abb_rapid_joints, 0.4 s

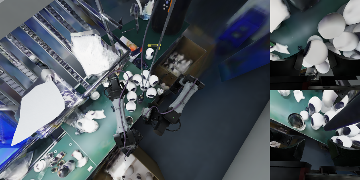R joints 93 112 102 -61 50 58, 87 84 302, 76 25 -60, 39 -91 11, 87. L joints -36 109 94 -53 -5 -11, 344 103 249, 36 -15 -92, -40 -92 0, 85. Camera 133 155 1114, 15 -18 -97, -77 -64 0
T_ROB_R: MoveAbsJ [93.3,112.5,102.4,-61.0,50.4,58.1], vmax, fine, tool0;
T_ROB_R: g_MoveTo 86.5;
T_ROB_L: MoveAbsJ [-35.8,108.8,94.1,-52.8,-5.1,-11.2], vmax, fine, tool0;
T_ROB_L: g_MoveTo 84.6;

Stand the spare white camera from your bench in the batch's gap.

T_ROB_R: g_MoveTo 87.0;
T_ROB_L: MoveAbsJ [-35.6,108.9,89.5,-47.0,-4.9,-10.9], vmax, fine, tool0;
T_ROB_L: g_MoveTo 56.3;
